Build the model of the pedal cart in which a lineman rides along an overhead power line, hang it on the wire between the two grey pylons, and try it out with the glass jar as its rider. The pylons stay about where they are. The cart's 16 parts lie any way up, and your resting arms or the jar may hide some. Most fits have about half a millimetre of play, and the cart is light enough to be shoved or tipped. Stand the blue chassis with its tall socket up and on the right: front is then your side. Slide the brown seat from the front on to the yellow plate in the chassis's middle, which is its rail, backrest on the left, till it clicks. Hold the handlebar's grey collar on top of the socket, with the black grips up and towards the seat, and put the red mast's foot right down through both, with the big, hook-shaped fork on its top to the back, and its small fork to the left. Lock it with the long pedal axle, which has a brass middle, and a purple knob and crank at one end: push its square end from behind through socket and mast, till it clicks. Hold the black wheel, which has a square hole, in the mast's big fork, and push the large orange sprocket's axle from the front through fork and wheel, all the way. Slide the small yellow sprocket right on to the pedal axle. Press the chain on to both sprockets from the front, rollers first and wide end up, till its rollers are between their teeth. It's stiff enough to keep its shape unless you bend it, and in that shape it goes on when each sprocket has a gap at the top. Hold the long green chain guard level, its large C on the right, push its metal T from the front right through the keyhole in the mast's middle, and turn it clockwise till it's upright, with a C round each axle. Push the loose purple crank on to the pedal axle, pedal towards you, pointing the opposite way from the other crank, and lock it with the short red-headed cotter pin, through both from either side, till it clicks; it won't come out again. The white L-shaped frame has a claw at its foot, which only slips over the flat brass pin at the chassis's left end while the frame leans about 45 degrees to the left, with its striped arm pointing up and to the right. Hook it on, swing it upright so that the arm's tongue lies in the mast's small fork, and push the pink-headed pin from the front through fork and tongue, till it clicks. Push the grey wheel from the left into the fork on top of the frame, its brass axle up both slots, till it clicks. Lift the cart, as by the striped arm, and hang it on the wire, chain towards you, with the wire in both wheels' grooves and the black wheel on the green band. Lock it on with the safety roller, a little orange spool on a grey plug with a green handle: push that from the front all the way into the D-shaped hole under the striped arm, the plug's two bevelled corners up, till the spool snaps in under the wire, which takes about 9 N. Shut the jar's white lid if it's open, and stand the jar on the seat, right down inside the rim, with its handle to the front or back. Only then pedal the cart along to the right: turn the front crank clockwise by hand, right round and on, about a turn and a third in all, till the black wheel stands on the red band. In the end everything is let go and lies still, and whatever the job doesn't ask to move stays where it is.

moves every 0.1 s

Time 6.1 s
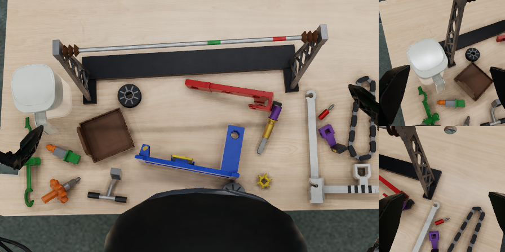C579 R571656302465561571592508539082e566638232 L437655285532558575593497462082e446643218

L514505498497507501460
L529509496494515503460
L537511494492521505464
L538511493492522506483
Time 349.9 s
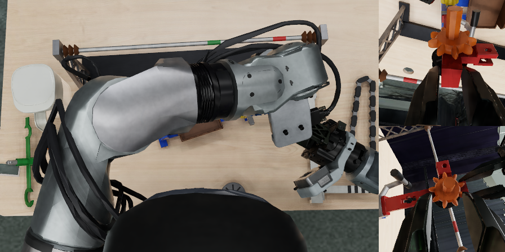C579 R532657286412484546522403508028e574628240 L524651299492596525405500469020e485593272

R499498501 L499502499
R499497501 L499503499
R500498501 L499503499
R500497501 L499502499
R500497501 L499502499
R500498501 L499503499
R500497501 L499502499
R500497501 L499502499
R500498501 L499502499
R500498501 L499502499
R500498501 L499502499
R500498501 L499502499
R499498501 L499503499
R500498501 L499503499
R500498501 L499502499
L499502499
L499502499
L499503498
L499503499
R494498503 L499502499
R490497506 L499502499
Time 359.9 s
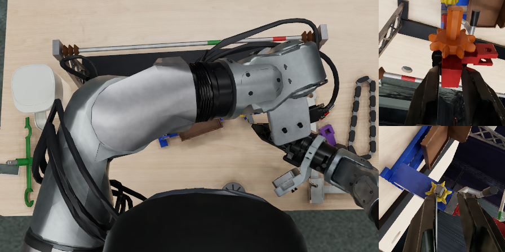C579 R528685288419532549454413482018e571633236 L523651299492596526405500468020e485593272

R499509499499499496500 L501502497
R498509500499499497500 L501502497
R499507498 L501502497
R500505496 L501502497
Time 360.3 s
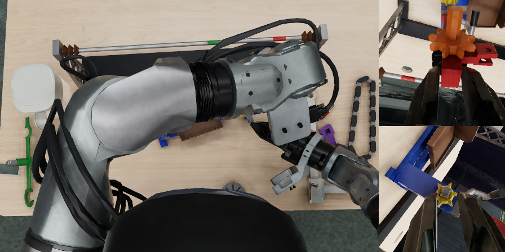C579 R528686289420534549452414483018e570634237 L523651299492596526405500468020e485593272

R499503496 L501502496
R499503496 L501503496
R499503496 L501502497
R498502496 L501502497
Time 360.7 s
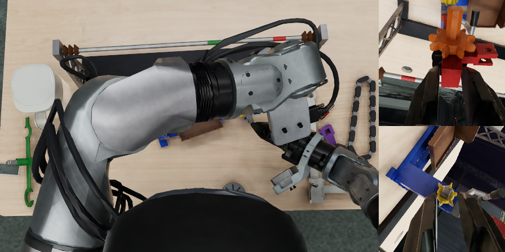C579 R528686288420535549452414483018e570634237 L523651299492596526405500468020e485593272

R498502496 L501502497
R499501497 L501502497
R499501497 L501502497
R499501497 L501502497
R499501497 L501502496
R499501497 L501502496
R500501498 L501502496
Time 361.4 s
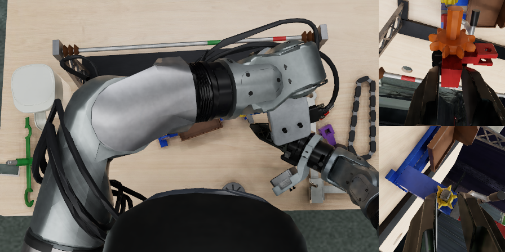C579 R528687288420535548452414482018e570634237 L523651299492596526405500468020e485593272

R500501498 L501502497
R501501499 L501502497
L501502497
L501502497
L501502497
L501502497
L501502497
R500501502 L501502497
R498500505499500501500 L501502497
R497500506 L501502497
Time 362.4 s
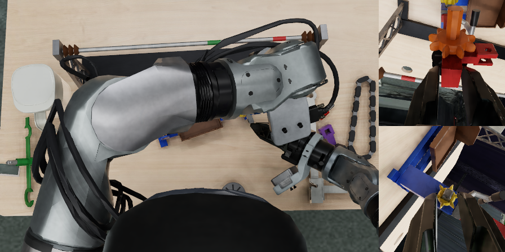C579 R528687288420535548452414482018e570634237 L523651299492596526405500468020e485593272

R495499506 L501502497
R495499506 L501502497
R496499505 L501502497
R497500505 L501502497
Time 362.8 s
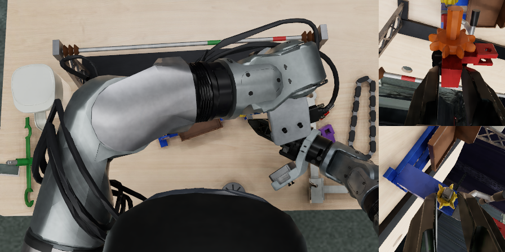C579 R527687290419535547452414483018e569634239 L523651299492596526405500468020e485593272

R497499506 L501502497
R496499506 L501502496
R496499505 L501502496
R496499504 L501502497
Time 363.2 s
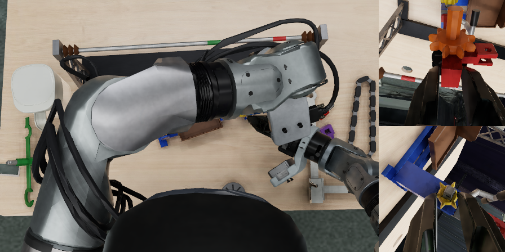C579 R527687292419535548452414483018e568634241 L523651299492596526405500468020e485593272

R497499504 L501502497
R497499504 L501502497
R496499504 L501502497
R496499504 L501502497
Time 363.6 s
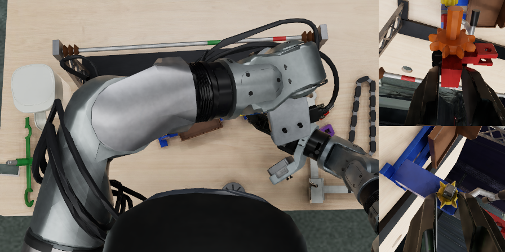C579 R526687293419535548452414483018e567634241 L523651299492596526405500468020e485593272

R497499503 L501502497
R497499503 L501502497
R497499502 L501502497
R498499499 L501502497
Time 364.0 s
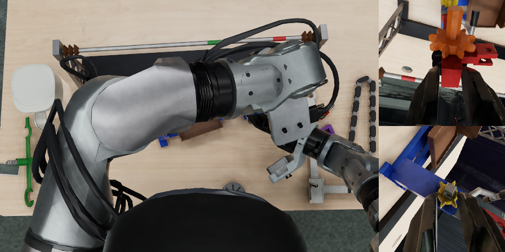C579 R526687293419535548452414483018e567634242 L523651299492596526405500468020e485593272

R499499496 L501502497
R500499493 L501502497
R501498493 L501502496
R501498494 L501502496
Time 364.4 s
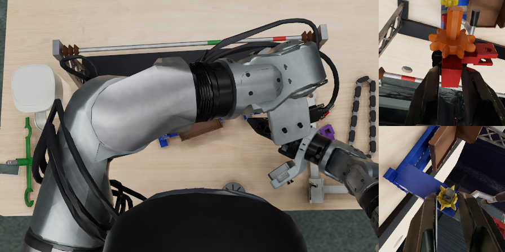C579 R527687290419535547452414483018e568634240 L523651299492596526405500468020e485593272

R500498496 L501502497
R500498496 L501502497
R501498495 L501502497
R502498494 L501502497
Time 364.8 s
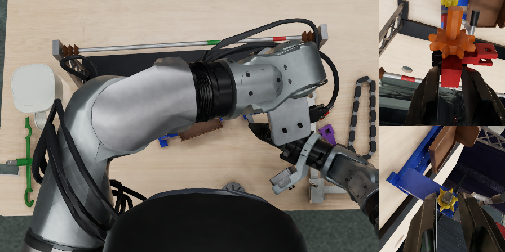C579 R528687288419535547452414483018e570634238 L523651299492596526405500468020e485593272

R502498494 L501502497
R501498497 L501502497
R499498500 L501502496
R499498501 L501502496
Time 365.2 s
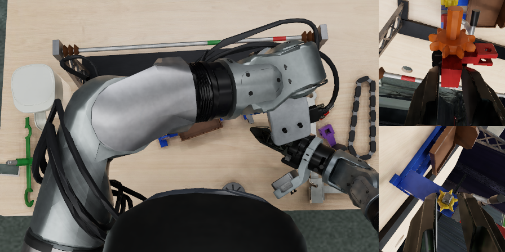C579 R528687287419535547452414483018e570634237 L523651299492596526405500468020e485593272

R499498501 L501502497
R499498501 L501502497
R500498502 L501502497
R500499501 L501502497
L501502497
L501502497
L501502496
L501502497
L501502497
L501502497
R503497499 L501502497
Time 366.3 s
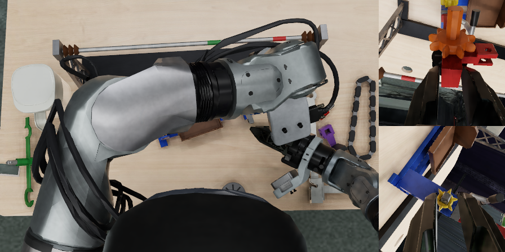C579 R528687287419535547453414483018e571633236 L523651299492596526405500468020e485593272

R506496496 L501502497
R512493493 L501502497
R515491491 L501502496
R519486496499501498500 L501502496
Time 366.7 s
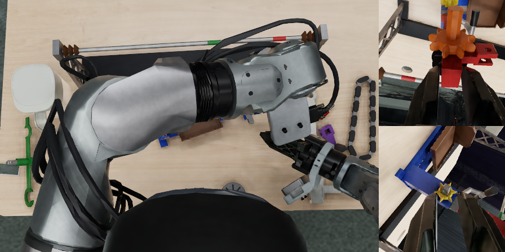C579 R533685284420536547451414483018e574630234 L523651299492596526405500468020e485593272

R520481502497502495500 L501502497
R525476508494503489500 L501502497
R528474511492503485500 L501502497
R527476512490504483500 L501502497
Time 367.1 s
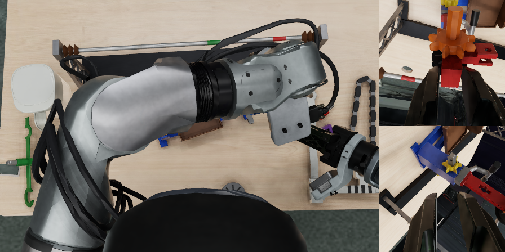C579 R543679286427550547439421489018e581621233 L523651299492596526405500468020e485593272

R525481513490504483500 L501502497
R524486514491504483500 L501502497
R525492513491504482500 L501502497
R526499511491504481500 L501502497
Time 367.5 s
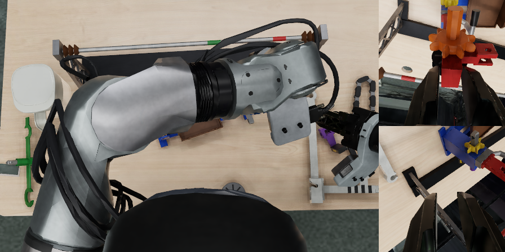C579 R552674290443570543423437501018e584612236 L523651299492596526405500468020e485593272

R526503511491505480500 L501502497
R529510509492505479514 L501502496
R531515507492505479514 L501502497
R531522504492505479508 L501502497
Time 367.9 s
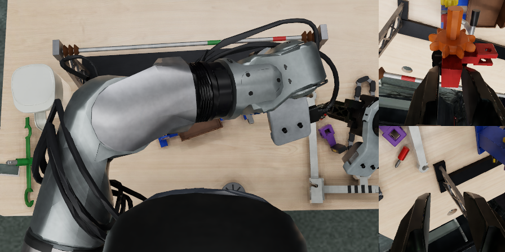C579 R561678294466587536409460510031e583611241 L523651299492596526405500468020e485593272

R533526502492505478500 L501502497
R533528499493504479500 L501502496
R531525498494504482500 L501502496
R527521497496503485500 L501502497
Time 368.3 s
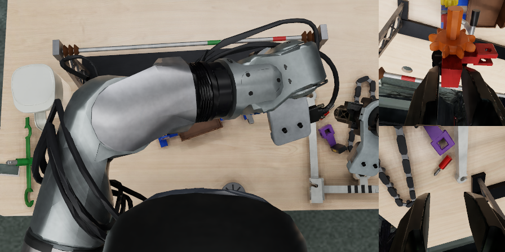C579 R570688293487595529403482516032e580615244 L523651299492596526405500468020e485593272

R521514499497502489500 L501502497
R517511501499502491500 L501502497
R515509501499502493500 L501502497
R513508500499501493500 L501502497
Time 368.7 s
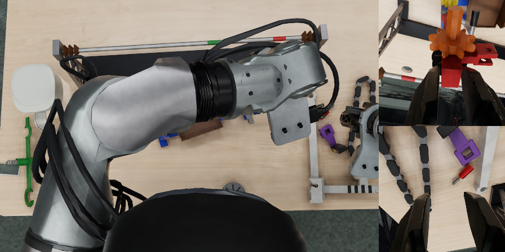C579 R573692292495596527402490518032e579617246 L523651299492596526405500468020e485593272

R512507500499501494500 L501502497
R510505502500501495500 L501502497
R508502503501501496500 L501502497
R508502503501500496500 L501502497
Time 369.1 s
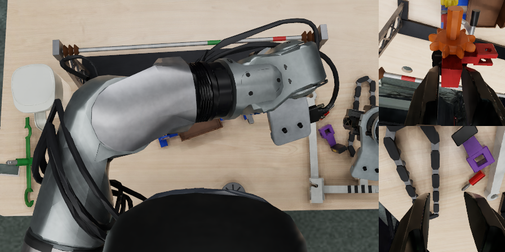C579 R576695291500597526402495519032e578619246 L523651299492596526405500468020e485593272

R508503502500500496500 L501502497
R509505500499501496500 L501502497
R507502501500501497500 L501502497
R505500503 L501502497
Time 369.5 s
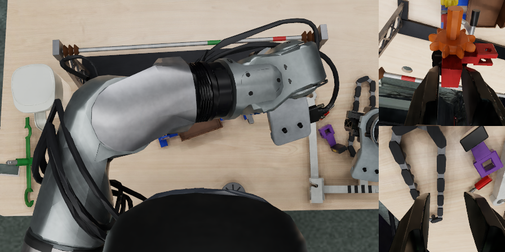C579 R577696290503597525402498519032e577620246 L523651299492596526405500468020e485593272

R504499503 L501502497
R505499502 L501502496
R504498503 L501502496
R504498502 L501502497
R504499502 L501502497
R504499502 L501502497
R504498502 L501502497
R503498502 L501502497
R503498502 L501502497
R504498502 L501502496
R504498502 L501502497
R504498502 L501502497
R504499502 L501502497
R503499502 L501502497
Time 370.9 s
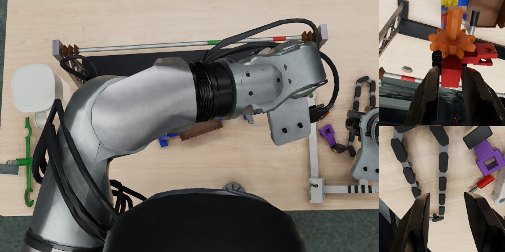C579 R578696291504597525402499520032e577620247 L523651299492596526405500468020e485593272

R502499502 L501502497
L501502497
L501502496
L501502496
L501502497
L501502497
L501502497
L501502497
R501507502 L501502497
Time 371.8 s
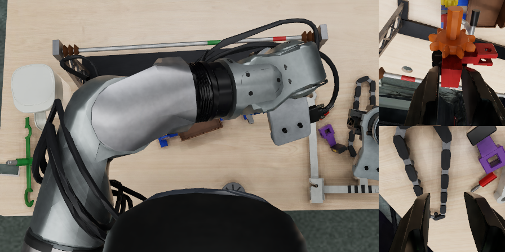C579 R578696291504597525402499520032e577620247 L523651299492596526405500468020e485593272

R501513503 L501502497
R503511502 L501502497
R506510502 L501502497
R504510503 L501502497
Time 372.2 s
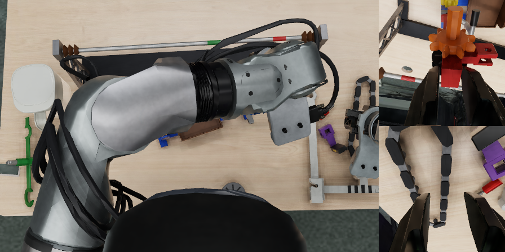C579 R578700292504597525402499520032e574622249 L523651299492596526405500468020e485593272

R503510503 L501502497
R505508502 L501502496
R505508501 L501502496
R503508501 L501502497
